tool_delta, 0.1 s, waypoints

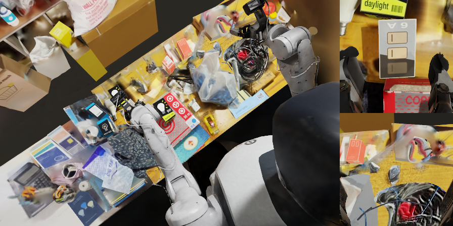R 288 802 545, -42 57 70, 85 -2 52, 120. L -196 1046 246, -37 85 37, 70 0 71, 80. Camera 1129, -1 98 21, 100 1 0

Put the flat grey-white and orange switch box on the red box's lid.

L497499507499500501501
